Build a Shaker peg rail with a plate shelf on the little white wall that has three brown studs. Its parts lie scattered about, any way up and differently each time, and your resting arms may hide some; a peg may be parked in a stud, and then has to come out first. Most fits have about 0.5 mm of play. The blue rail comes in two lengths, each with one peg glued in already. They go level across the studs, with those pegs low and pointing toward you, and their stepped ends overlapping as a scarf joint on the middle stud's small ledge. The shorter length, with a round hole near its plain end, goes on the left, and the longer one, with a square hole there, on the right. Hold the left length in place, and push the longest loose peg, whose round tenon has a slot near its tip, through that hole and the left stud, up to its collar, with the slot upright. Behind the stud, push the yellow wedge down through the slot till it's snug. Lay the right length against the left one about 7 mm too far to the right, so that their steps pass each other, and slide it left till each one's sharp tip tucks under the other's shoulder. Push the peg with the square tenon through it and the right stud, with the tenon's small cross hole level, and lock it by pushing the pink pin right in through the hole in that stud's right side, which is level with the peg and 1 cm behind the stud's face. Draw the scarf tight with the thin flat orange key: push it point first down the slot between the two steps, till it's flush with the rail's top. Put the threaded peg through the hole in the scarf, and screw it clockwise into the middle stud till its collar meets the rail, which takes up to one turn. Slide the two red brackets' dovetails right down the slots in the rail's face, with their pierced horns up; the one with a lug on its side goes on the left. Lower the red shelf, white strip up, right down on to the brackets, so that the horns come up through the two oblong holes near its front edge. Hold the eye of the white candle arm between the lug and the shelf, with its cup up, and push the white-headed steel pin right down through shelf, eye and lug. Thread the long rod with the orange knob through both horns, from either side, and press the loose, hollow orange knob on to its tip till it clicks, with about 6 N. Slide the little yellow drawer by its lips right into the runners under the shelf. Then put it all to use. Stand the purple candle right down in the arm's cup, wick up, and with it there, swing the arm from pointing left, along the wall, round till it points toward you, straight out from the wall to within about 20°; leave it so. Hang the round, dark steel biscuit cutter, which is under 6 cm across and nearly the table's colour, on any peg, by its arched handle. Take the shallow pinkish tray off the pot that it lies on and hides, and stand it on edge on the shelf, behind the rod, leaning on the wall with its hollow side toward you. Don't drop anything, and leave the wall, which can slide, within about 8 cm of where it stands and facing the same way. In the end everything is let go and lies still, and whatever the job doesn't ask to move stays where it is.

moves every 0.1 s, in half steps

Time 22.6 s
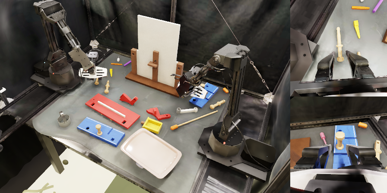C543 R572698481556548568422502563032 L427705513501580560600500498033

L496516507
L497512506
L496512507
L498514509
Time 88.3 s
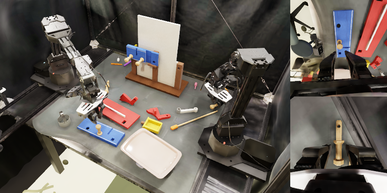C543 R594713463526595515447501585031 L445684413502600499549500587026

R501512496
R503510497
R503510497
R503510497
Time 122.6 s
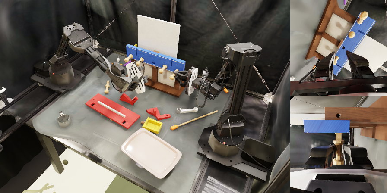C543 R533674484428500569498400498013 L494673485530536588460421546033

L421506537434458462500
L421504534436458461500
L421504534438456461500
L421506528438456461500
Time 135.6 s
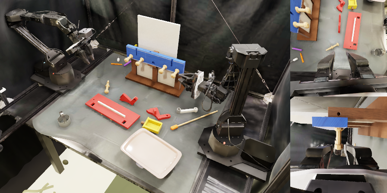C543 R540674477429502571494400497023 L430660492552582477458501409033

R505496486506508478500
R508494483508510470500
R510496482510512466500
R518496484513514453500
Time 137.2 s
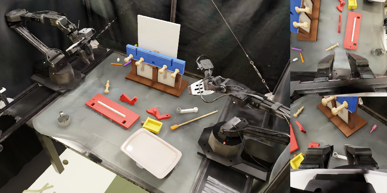C543 R551671447461564566411492455023 L430660492552582477458501409033

R480470417477452466500
R479456446483458471500
R477452466486464477500
R478460486489476482500
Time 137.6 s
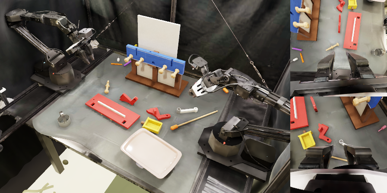C543 R549666438459575551424502435023 L430660492552582477458501409033

R480470498489484485500
R483480501492492490500
R489488503496496496500
R490492502
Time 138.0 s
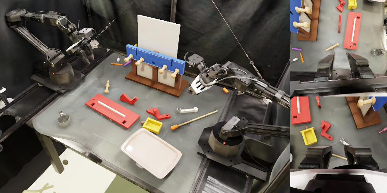C543 R547663437460580546429505430023 L430660492552582477458501409033

R492492503
R492492503
R493494505
R494496503
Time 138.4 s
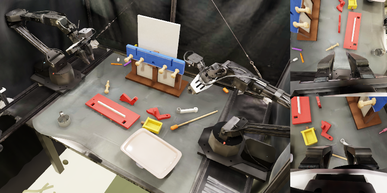C543 R547663437460580545429505429023 L430660492552582477458501409033

R496498502
hold
hold
hold
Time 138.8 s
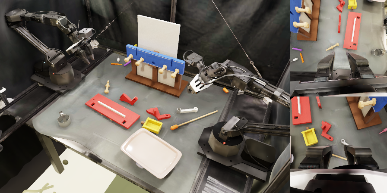C543 R546663437460580545429505429023 L430660492552582477458501409033

hold
R500482500 L500484500
R500466500501502501500 L499468501499500499500
R503438497504502504500 L497436503497500494500
R505416494506500505500 L493414505497500492500
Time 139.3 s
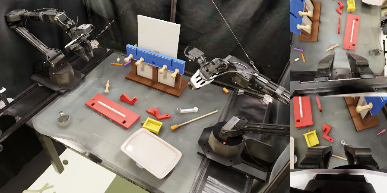C543 R546656437460579546428504430023 L429654492553581476458500409033

R509402490507498507500 L489402509498500490500
R515398486509500508500 L485398511498500490500
R516412485507500507500 L482412511497498492500
R516424485506500505500 L481424510497500492500
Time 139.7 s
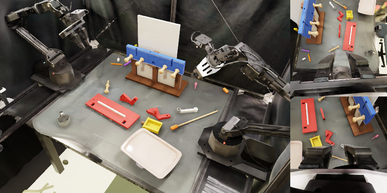C543 R548639435456576549428503430023 L427638494557578475458501409033

R515446486504500504500 L482444508497500494500
R512460489 L486458506
R508478494 L493476505
R507490498 L497488503
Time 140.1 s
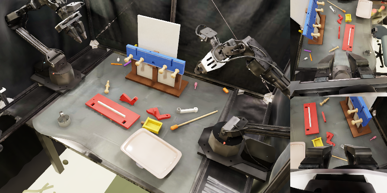C543 R550633433455574549428503430023 L424631495559577473458500409033

R504496501 L500498503
R504498501 L500498503
hold
hold
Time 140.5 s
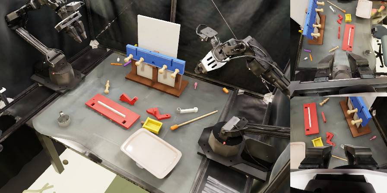C543 R550633433455574550428503431023 L424631495559577473458500409033

hold
hold
hold
hold
R509514508500504497510 L506516497
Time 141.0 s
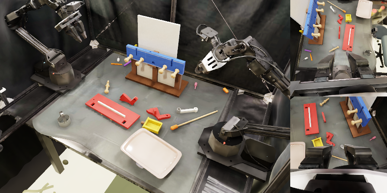C543 R550633433455574550428503430025 L424631495559576474458501409033

R516526515498510493510 L510532492
R526538531491520486505 L517564491503500506500
R529548542482528481500 L521588489503500508500
R523550567465538476500 L519604488503502511500
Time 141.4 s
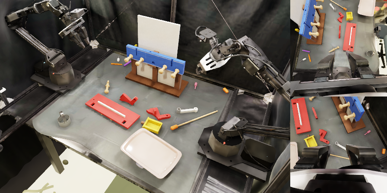C543 R554637437464578551423506437032 L427638494558577474459501409033

R517544583453544477500 L515610489503500511500
R511540599448546480500 L510598492505500510500
R508538607447544482500 L504586496505500510500
R514546610451542483500 L500568497503500508500
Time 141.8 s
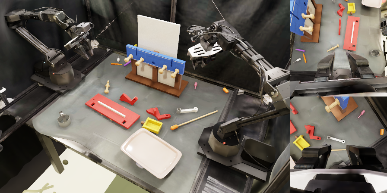C543 R557646456490596527408502460032 L430655493554581476458501409033

R521550611455542484500 L500554497502500507500
R534558609460540485500 L499534499
R542562605462538485500 L497522500
R549566604467536489500 L497514500
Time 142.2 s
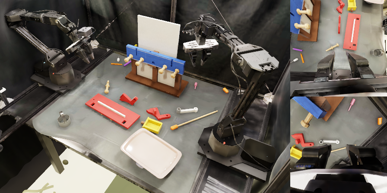C543 R562658475503600502402504482032 L430659492553582476458500409033

R553570599468536490500 L497512500
R552572595473534494500 L497512500
R549572592476534497500 L497512500
R541574586479530500500 L499508499
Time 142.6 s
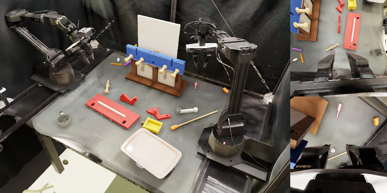C543 R571673492506598482400506501032 L430660492552582476458500409033

R531572582482528502500 L499506499
R521570573483526507500
R515568567486526509500
R509560556489522509500
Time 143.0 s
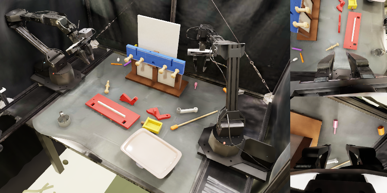C543 R574689504499595470401504515032 L430660492552582477458500409033

R505550548492520509500
R500544533496514507500
R497540519497510506500
R496528507500506503500
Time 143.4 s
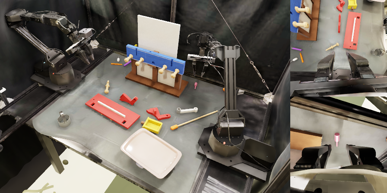C543 R575701509493593464402501522032 L430660492552582477458500409033

R496518502
R496498502
R497488497
R497482497
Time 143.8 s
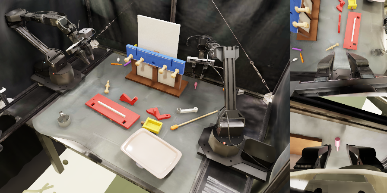C543 R574705509493593465403501523032 L430660492552582476458500409033

R497478497
R496478499
R496478499
R499478501
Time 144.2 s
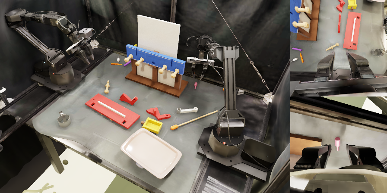C543 R574705509492593464403501523032 L430660492552582476458500409033

R499480501
R499484501
R499488501
R500496500
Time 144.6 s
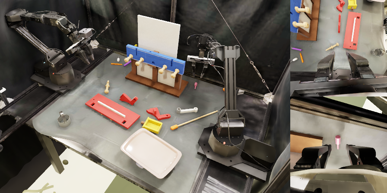C543 R574703509492594466403500524032 L430660492552582476458500409033

hold
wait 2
R500494494
R499488489
R497470479504498501500
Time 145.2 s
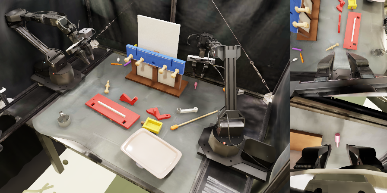C543 R574701508492594466403500524032 L430660492552582476458500409033

R496456469507498501500
R491436457513496501500
R487426448516494501500
R478424437520488502500
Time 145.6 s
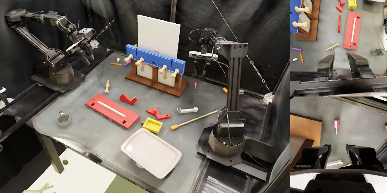C543 R573689500492596473403498523032 L430660492552582476458500409033

R475426432521484500500
R472432424524478500500
R467438417524474500500
R461446411528468501500
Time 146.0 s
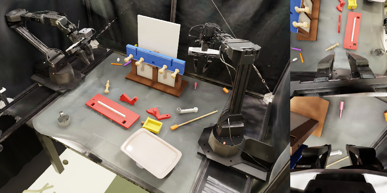C543 R568675486494599488401495510032 L430660492552582476458500409033

R457454407531462498500
R452462403535456500500
R451470399538452499500
R452480398541450502500
